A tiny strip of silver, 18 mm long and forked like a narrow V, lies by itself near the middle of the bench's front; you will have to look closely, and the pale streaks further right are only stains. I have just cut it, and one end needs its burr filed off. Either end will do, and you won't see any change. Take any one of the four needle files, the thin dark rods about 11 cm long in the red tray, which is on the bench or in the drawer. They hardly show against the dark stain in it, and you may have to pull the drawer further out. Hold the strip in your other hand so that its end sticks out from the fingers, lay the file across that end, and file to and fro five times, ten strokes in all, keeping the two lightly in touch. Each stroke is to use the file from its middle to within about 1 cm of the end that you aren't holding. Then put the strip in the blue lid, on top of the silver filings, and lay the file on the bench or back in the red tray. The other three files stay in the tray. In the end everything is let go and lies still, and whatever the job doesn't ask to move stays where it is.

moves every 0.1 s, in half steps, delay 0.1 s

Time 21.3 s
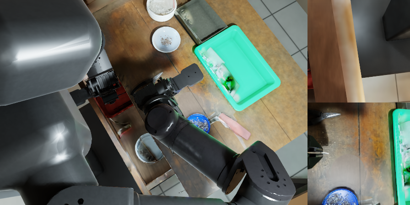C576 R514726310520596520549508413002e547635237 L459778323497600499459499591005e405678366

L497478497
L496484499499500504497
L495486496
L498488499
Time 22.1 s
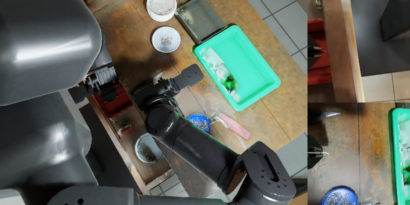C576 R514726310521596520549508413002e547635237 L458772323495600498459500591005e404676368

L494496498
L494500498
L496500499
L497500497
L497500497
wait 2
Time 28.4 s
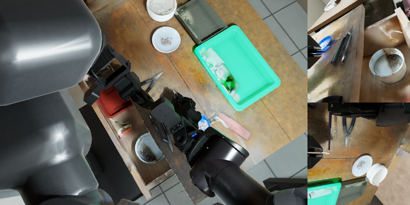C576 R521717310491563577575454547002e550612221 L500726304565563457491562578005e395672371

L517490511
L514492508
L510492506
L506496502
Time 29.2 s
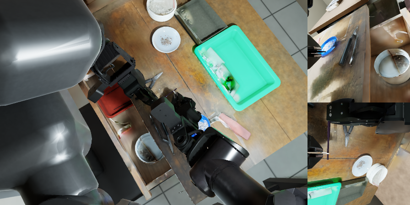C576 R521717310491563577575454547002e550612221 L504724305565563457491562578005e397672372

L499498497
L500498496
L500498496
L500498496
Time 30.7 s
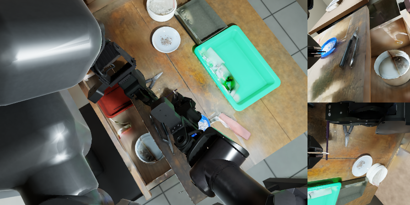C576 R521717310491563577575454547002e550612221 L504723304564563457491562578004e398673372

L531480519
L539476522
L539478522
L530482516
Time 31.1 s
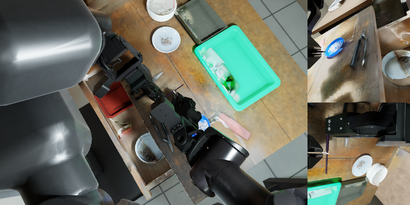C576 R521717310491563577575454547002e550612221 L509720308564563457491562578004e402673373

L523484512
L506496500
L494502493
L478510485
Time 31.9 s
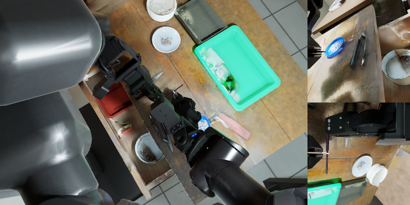C576 R521717310491563577575454547002e550612221 L508721306565563458491562578004e400673372

L474514483
L491504494
L504496501
L519488512
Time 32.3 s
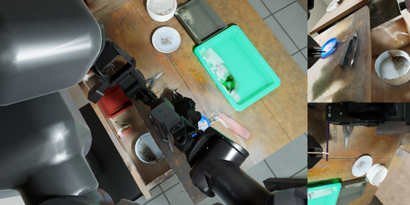C576 R521717310491563577575454547002e550612221 L504723304565563457491562578004e398673372

L531480519
L539476522
L539478522
L532482517
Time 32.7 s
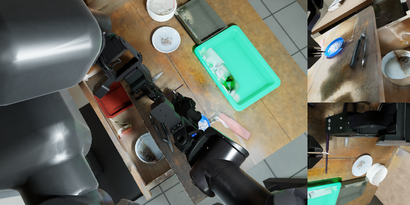C576 R521717310491563577575454547002e550612221 L509720308564563457491562578004e402673373

L523484512
L506494500
L494502493
L479510483
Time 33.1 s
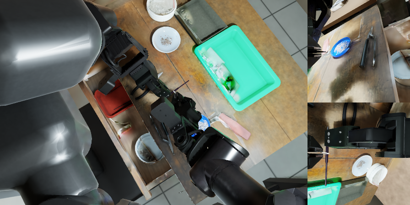C576 R521717310491563577575454547002e550612221 L513718310565563457491562578004e404673374

L467518476
L459522473
L459522473
L466518478
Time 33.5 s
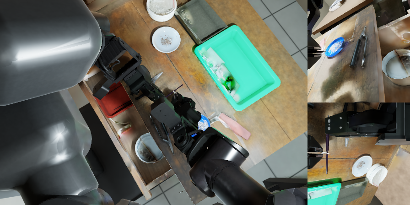C576 R521717310491563577575454547002e550612221 L508721306565563458491562578004e400673373

L474514483
L491504494
L504496501
L520488510
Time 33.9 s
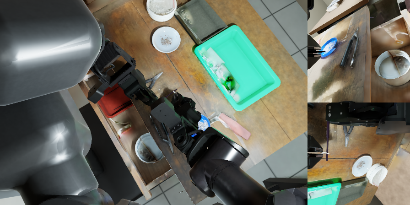C576 R521717310491563577575454547002e550612221 L504723304565563457491562578004e398673372

L534480518
L540476523
L539476522
L530480516
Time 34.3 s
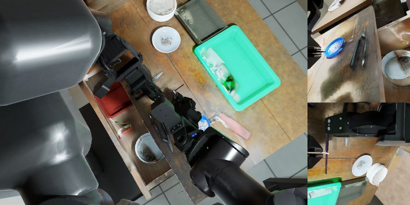C576 R521717310491563577575454547002e550612221 L509720308564563457491562578004e402673373

L523484512
L506496500
L494502493
L479510483
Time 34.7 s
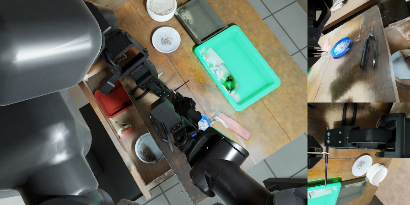C576 R521717310491563577575454547002e550612221 L513718310565563458491562578004e404673374

L465518475
L459522473
L459522473
L468518478
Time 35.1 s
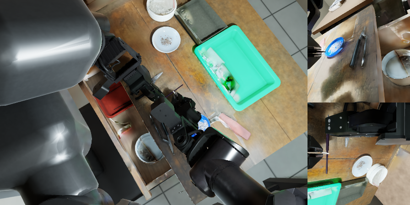C576 R521717310491563577575454547002e550612221 L507721306565563458491562578004e400673373

L474514483
L491504494
L504496501
L520488510
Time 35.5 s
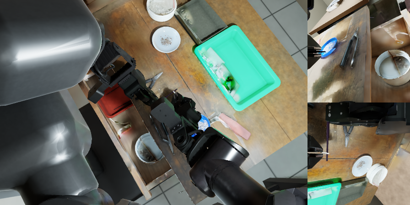C576 R521717310491563577575454547002e550612221 L504723304565563457491562578004e398672372

L531480519
L539476522
L540476523
L532482517
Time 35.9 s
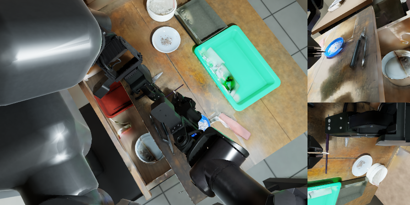C576 R521717310491563577575454547002e550612221 L509720308564563457491562578004e402673373

L523484512
L504496500
L494502493
L479510483
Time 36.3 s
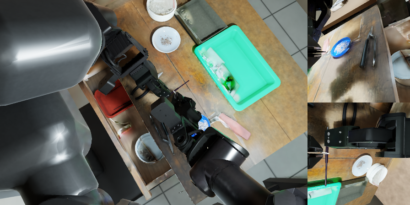C576 R521717310491563577575454547002e550612221 L513718309565563458491562578004e404673374

L467518476
L459522473
L459522473
L466518478
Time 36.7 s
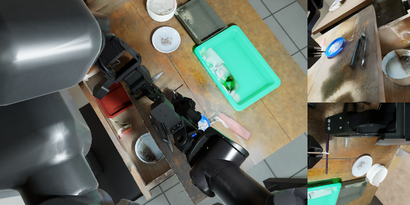C576 R521717310491563577575454547002e550612221 L508721306565563458491562578004e400673373

L474514483
L491504494
L504496501
L520488510
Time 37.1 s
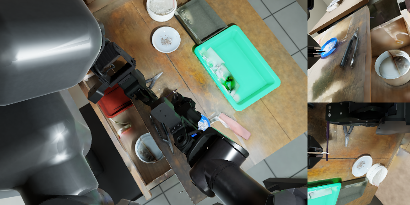C576 R521717310491563577575454547002e550612221 L504723304565563457491562578004e398672372

L532480517
L540476523
L540476523
L532480517
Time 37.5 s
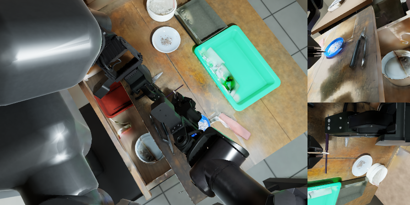C576 R521717310491563577575454547002e550612221 L509720307564563457491562578004e402673373

L522484511
L504494500
L494502493
L481510484
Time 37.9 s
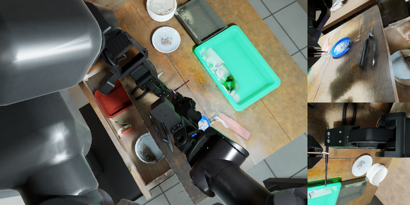C576 R521717310491563577575454547002e550612221 L513718309565563457491562578004e404673374

L470514477
L473512481
L477510482
L481510484
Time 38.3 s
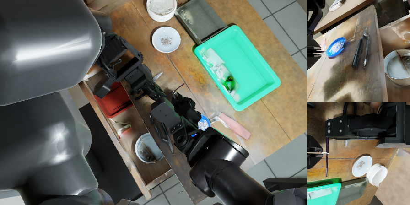C576 R521717310491563577575454547002e550612221 L509720307565563458491562578004e401673373

L479510483
L482508486
L484508487
L484508487
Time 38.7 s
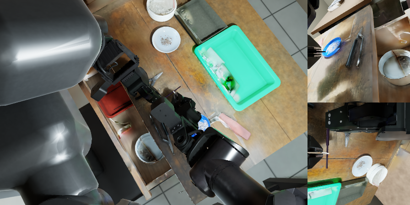C576 R521717310491563577575454547002e550612221 L506721306565563458491562578004e399673373

L484508487
L485506490
L490504492
L494502493
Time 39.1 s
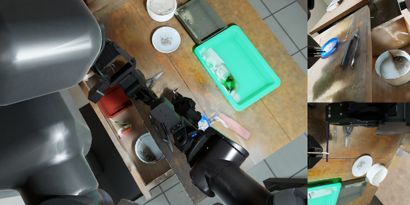C576 R521717310491563577575454547002e550612221 L504723304565563458491562578004e398672372

L496500494
L495500496
L495500496
L497500497
hold
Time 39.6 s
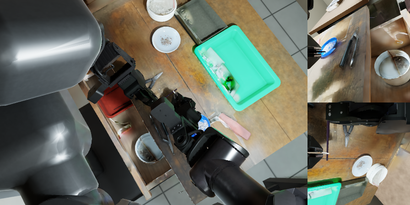C576 R521717310491563577575454547002e550612221 L504723304565563458491562578004e397672372

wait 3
R503496493494502500499 L492508514504498506497
R504494484487502499499 L485518531506496511497
R510498474478500500499 L478522549513494520497
R518506466472500500499 L474520559517490528497
R525512469470500499499 L478510556517490528497
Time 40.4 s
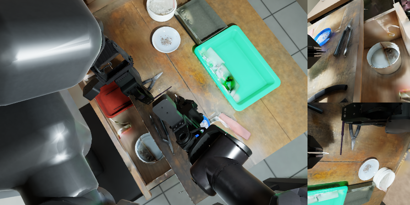C576 R523717306492572569575459552002e549607222 L499726309557573462481556580004e397671374

R524518473468498498499 L477508553519490529497
R528522474468500498499e501482520 L477508553519490527497
R529522475468500498499e501488520 L477506551517492526497
R529520477470500499499 L477508551517492528497
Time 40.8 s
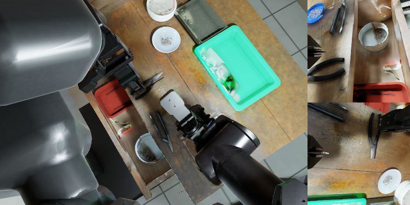C576 R528721299492586550575472560002e550602226 L491729318541588475465541584004e400670376

R528520479471500497499 L479510552519490529497
R531526476469500496499 L477514551519490529497
R530530473468500498499 L475518550517490528497
R527532476472500500499 L479522548514492523497
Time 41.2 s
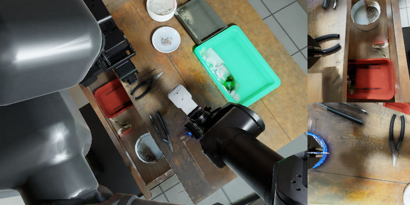C576 R534727294493596529575486565002e550600234 L485731326521597487453522586004e403670377

R519532480478500500499 L487520538511492520497
R514528482485500500499e501518518 L489518532510494517497
R511522483487500499499e502518512 L493514527508496512497
R509518489490500498499 L495510524507496509497
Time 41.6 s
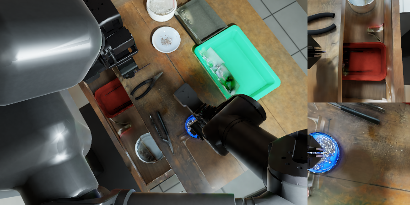C576 R538732290494599515575495566002e550602240 L481735332508600495448509585004e406671377

R506514491491500501499 L496506520506496507497
R504512491493500501499 L498506516505496504497
R506512491 L498506516505496504497
R504510491496500500499 L498506516504498506497
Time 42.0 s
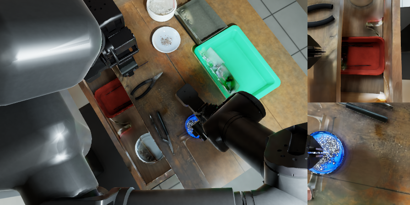C576 R540735289494599510575498566002e550604243 L479737335504600497446504584004e407671377

R502510490 L498504514504498506497e513492512
R504510491494500500499 L500504515505498504497e512490513
R504510491494500500499 L500502517505498504497
R500506496 L501502513
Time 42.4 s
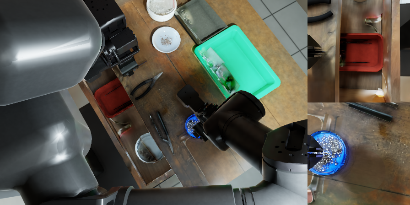C576 R541736288495600507574499567002e550605244 L478738336500600499446501584004e408670378

R498504495 L504500512
R499502497 L504500510
L504500510
L504500510
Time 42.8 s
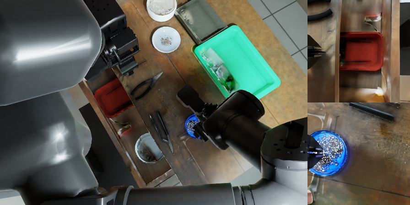C576 R541737287495600506574500567002e550605245 L478738336500600499446500584004e408670378

R497500497 L504498506
L503498503
hold
hold
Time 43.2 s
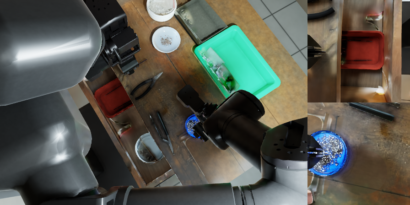C576 R541737287495600506575500567002e550605245 L478738337499600500445500584004e409670378

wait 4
R500508500 L500508500
R500514500 L500514500
R502514501 L498514499
R503510503 L496510499
R503506503502500501517 L496506499500502500515
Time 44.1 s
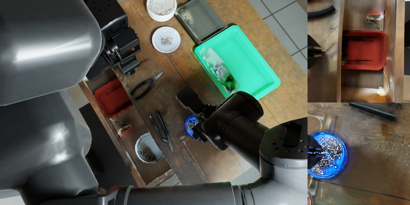C576 R540739286494600505575501566002e550607245 L479740337500600500445500583004e409670378

R503502503502500501517 L497504497500500500515
R504502501501500498513 L497504497500500500511
R504502501 L497504497
L496502499
